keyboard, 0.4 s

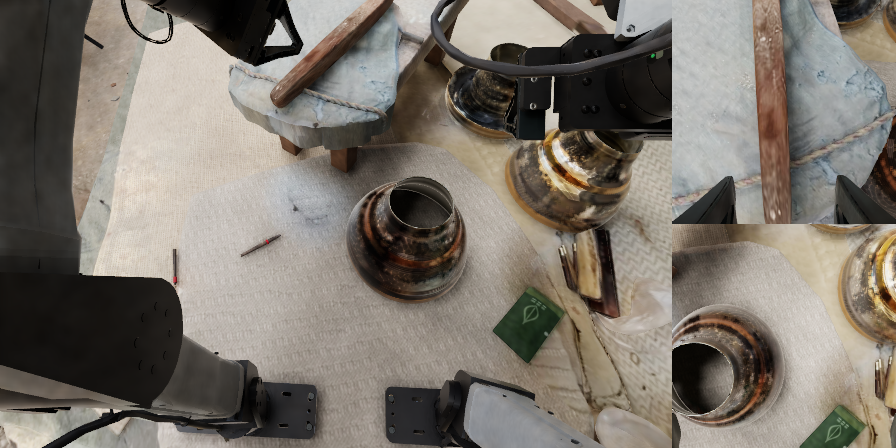R 211 246 226, 2 89 46, 100 -1 -4, 98. L -73 242 359, 50 73 48, 69 1 -73, 47. Camera 579, -3 90 44, 100 3 0

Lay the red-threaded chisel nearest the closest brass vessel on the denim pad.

L> a28 f13 s36 k1 e3 j2 x6
